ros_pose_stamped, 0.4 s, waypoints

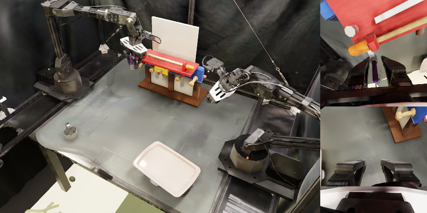R 64 -266 214, 18 55 -82, 96 -28 2, 29. L 113 127 210, 0 0 -100, -35 -94 0, 31. Camera -682 -461 855, 64 36 -68, 49 -87 0
right_pose: {position: {x: 0.0643, y: -0.2661, z: 0.2144}, orientation: {x: -0.760, y: -0.575, z: -0.248, w: 0.174}}
right_gripper: {position: 0.0287}
left_pose: {position: {x: 0.1129, y: 0.1270, z: 0.2103}, orientation: {x: -0.985, y: 0.175, z: 0.001, w: 0.000}}
left_gripper: {position: 0.0307}

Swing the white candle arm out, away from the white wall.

right_pose: {position: {x: 0.0642, y: -0.2659, z: 0.2144}, orientation: {x: -0.760, y: -0.575, z: -0.247, w: 0.174}}
right_gripper: {position: 0.0294}
left_pose: {position: {x: 0.1129, y: 0.1271, z: 0.2193}, orientation: {x: -0.985, y: 0.175, z: 0.001, w: 0.001}}
left_gripper: {position: 0.0423}
